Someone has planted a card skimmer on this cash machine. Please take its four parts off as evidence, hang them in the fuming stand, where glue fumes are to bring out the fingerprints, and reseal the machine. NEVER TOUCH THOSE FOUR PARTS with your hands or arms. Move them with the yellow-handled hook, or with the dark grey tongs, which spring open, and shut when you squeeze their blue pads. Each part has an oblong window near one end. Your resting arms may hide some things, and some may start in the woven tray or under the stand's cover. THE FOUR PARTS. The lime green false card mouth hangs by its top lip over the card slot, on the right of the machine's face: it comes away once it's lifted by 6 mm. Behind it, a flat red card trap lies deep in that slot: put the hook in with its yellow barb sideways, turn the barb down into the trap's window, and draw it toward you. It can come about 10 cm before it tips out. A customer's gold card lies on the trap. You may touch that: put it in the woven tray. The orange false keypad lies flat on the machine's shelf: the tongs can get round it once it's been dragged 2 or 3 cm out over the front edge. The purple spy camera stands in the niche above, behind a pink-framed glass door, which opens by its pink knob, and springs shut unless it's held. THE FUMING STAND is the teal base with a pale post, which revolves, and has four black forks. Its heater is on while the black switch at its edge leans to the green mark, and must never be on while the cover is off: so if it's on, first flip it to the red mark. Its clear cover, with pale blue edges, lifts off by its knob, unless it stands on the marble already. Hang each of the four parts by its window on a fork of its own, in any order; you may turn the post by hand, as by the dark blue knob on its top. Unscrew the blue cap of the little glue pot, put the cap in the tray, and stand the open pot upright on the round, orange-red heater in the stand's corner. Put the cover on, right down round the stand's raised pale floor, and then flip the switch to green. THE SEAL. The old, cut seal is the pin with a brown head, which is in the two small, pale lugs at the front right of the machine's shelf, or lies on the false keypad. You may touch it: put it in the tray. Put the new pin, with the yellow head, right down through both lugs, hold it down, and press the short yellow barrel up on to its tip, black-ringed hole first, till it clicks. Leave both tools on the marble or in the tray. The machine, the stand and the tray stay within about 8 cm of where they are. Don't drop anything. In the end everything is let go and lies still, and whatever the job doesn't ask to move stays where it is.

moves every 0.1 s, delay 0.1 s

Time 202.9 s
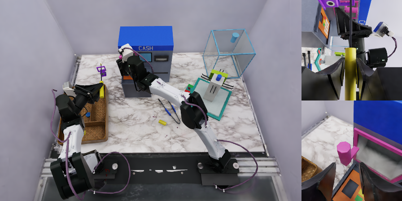C560 R461689417445521581582498557040 L443676373543503590500400503018

R513446483508501508500
R521440477509501509500 L506500498500501500490
R529443471508501508500 L512500497500503500490
R527451474506501507500 L512500496500503500490
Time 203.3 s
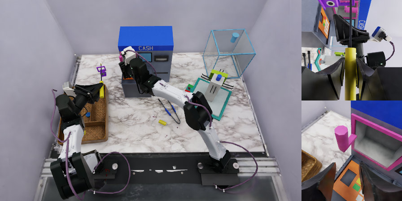C560 R466688413445522580582497557040 L443676373543503590500400503018

R531453478505502507500 L518500494500505500490
R534456482505502506500 L520500492501505500490
R542466481502502504500 L524500490501506500490
R547467482501502503500 L526501489501507500490
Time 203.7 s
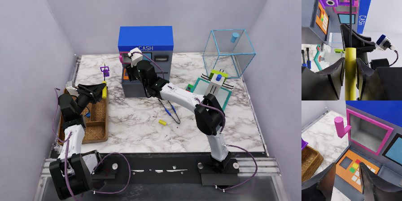C560 R474683405445521580582498557040 L447675373547503588500400503018

R550465485501503503500 L527503488500507500490
R552468484500503502500 L527506488499507500490
R538475486 L520508490498505500490
R536481484499500500500 L521510490498505500490
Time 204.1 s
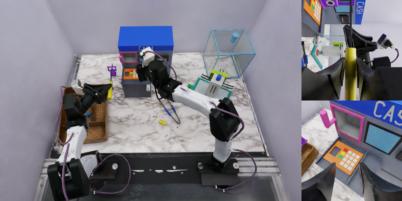C560 R490677401448522583585499553040 L456673370555501584501400500018

R537486483498500500500 L524511490497506500490
R544491481496500498500 L530511488497507500490
R538488485 L524511488497506500490
R537483484499500500500 L523511488498505500490
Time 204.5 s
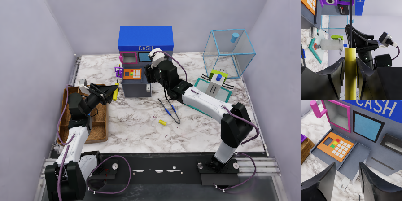C560 R499677398449526582585499553040 L463673368560501580501400501018

R538485482499500499500 L525512488498505500490
R544491479497500498500 L531513487498506500490
R536491484497500498500 L524512489498505500490
R536489483498500498500 L523512490499504500490
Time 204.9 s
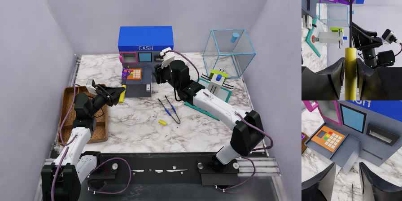C560 R511674394451528582586500551040 L471674365566502575501400501018

R536491482497499498500 L524512490499503500490
R543496479496499497500 L531513488499505500490
R536496483497499497500 L524512490499503500490
R536494482497499497500 L520511493500502500490
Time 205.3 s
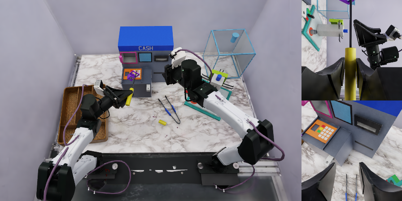C560 R522672390453531582587501549040 L480675361571502571501400502018

R535495480497498496500 L518512495499501500490
R541499478496498495500 L522512494500502500490
R534499481497499496500 L517511494
R534497480497499496500 L517510494500501499490
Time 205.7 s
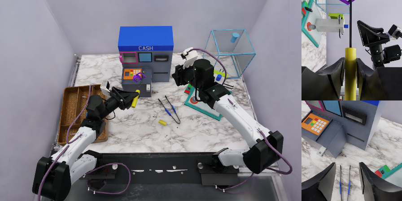C560 R533670387455535582588502548040 L487676360573503568502400503018

R533499479496498495500 L519510493501501499490
R540502478495498494500 L523511492501502499490
R534501482496498495500 L518512493
R533499480497497496500 L517510494501501500490
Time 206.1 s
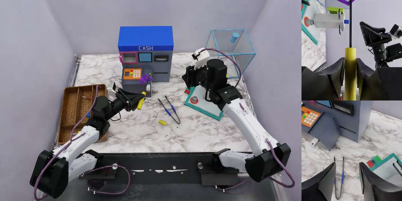C560 R545668383458539582589501545040 L493678358576503565502400503018

R531499479496496496500 L519509493501501499490
R537499477496497495500 L525509491501502499490
R530497481497497496500 L519508492
R528493479498496496500 L518506493502500499490
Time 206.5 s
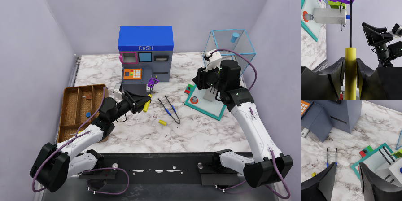C560 R557669379461544581590501543040 L500680356578505563502400504018

R529491479498495496500 L519503494503500498490
R536488478498496496500 L525504492502502498490
R528485481500496497500 L520504494
R525484479501495497500 L519500495503501498490
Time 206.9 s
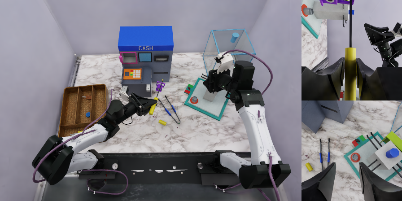C560 R569670375464549579591502541040 L507684353579506561504400505018

R525486478500493496500 L521494494504501497490
R532487477499494496500 L528493492505502496490
R526487481500495496500 L522491494505501496490
R508492486500493497500 L526492494505501496490
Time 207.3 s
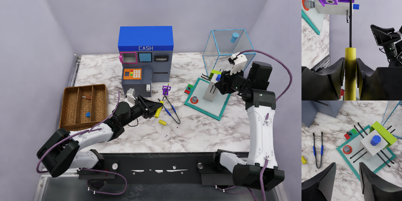C560 R581667370467551579592500539040 L515687351581508558505400506018

R494496490499492499500 L531492493505501496490
R491496494500493500500 L528490494504502496490
R493494496501494500500 L532493492504502496490
R494492497502495499500 L532493493504502495490
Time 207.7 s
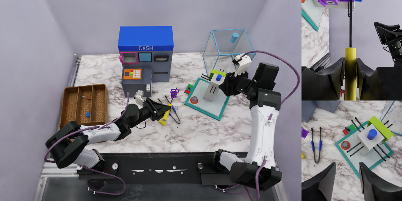C560 R583668368465553577591500541040 L523689348583508556506400506018

R494492497502496499500 L527491494504501495490
R496492498502497499500 L532494491503503495490
R496495498 L532493491503502495490
R497498499 L527490493504502495490
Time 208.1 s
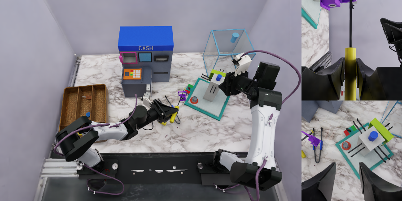C560 R582666368463552577590499544040 L533691346584508553506400505018

R498500499 L532494490503503495490
L533495490503503496490
L528493493503502495490
L529495490503503496490
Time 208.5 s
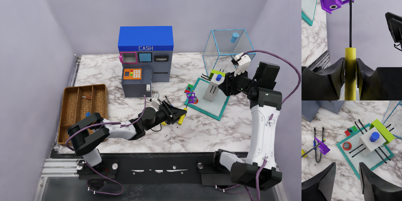C560 R581666368462552576589499545040 L543693344586507550505400504018

L526494491503502496490
L527493492503502496490
L521493492502502496490
L516494493502502496490
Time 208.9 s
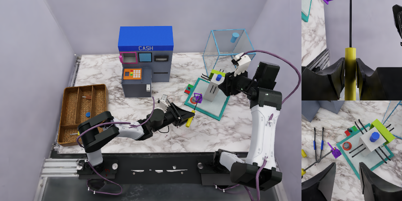C560 R581666368462552576589499545040 L551694341588506548505400504018

L513493495502501496490
L515493494502501496490
L514493493502501496490
L512493493502501497490
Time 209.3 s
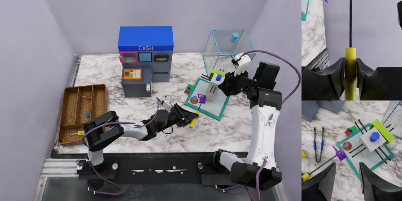C560 R581666368462552576589499545040 L556695341588506547505400504018

L510493494502501497490
L510493495502501497490
L510494494502502497490
L509496495501501497490
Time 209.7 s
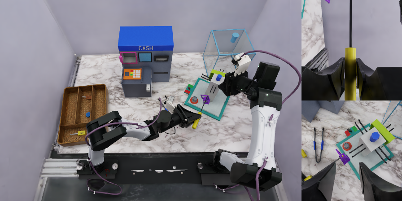C560 R581666367462552577589499545040 L559695340589505546504400503018

L506495495501501497490
L504493495502501497490
L502492495502501497490
L502491496502501497490
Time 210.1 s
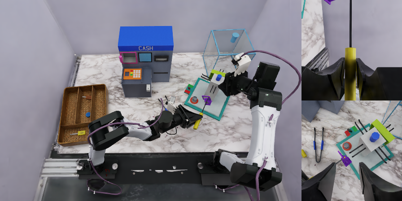C560 R581666367462552577589499545040 L560696340589506546505400504018

L502491496502501497490
L502491496502501497490
L502492496502501497490
L501493497
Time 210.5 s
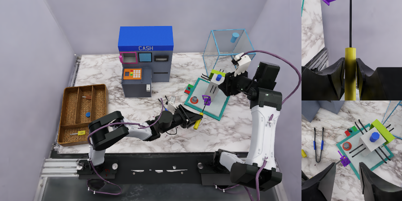C560 R581666367462552577589499545040 L560695339589504545503400503018

L500496498
hold
hold
hold
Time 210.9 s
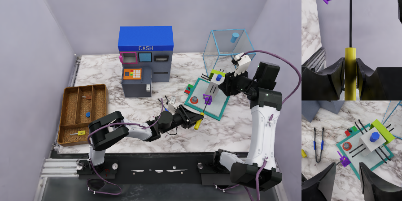C560 R581666367462552577589499545040 L560693339589502545501400502018

hold
L500502500
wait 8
L503501501
L506500502
L509499503
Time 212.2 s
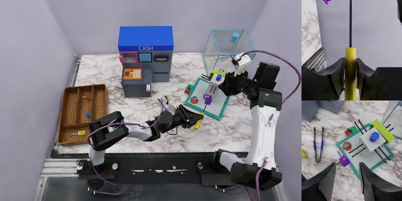C560 R581666367463552577589499545040 L561693339589502545501400501018

L511499503
L508502502
L504505501
L502506501
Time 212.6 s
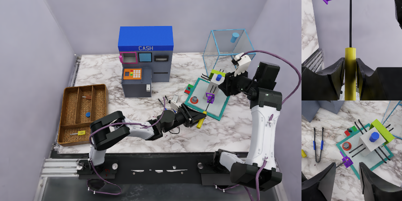C560 R581666367463552577589498545040 L563691339590500545500400501018

L501506502
L501506502
L501505501
L501504501
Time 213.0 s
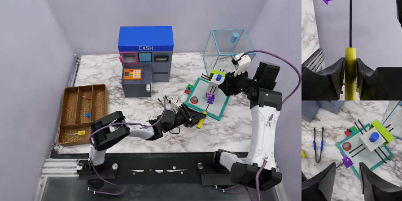C560 R581666367463552577589498545040 L563692339590501545501400501018

L501502501
L502500504
L504499507
L505500509
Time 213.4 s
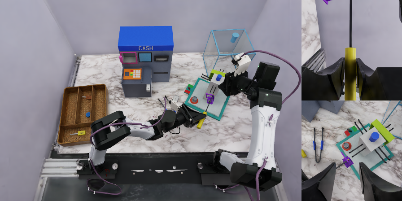C560 R581666367463552577589498545040 L564693339589502545502400502018

L504500511
L503501513
L503501513
L502500514
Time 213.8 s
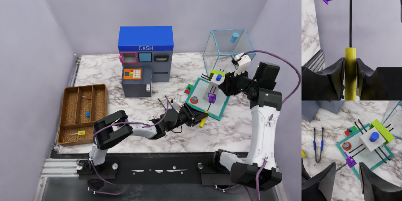C560 R581666367463552577589498545040 L566693341589502545502400502018

L502500513
L503500511
L503500510
L502500508
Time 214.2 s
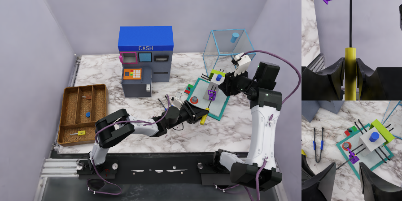C560 R581666367463552577589498545040 L568693345588502547502400502018

L502501508
L502500509
L502500508
L500500506
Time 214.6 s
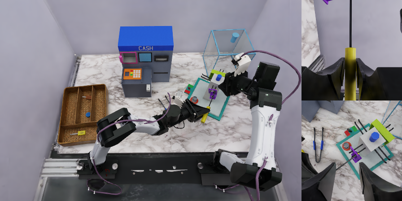C560 R581666367463552577589498545040 L569693347589502546502400502018

L498500503
L498500502
L498500502
L498500502
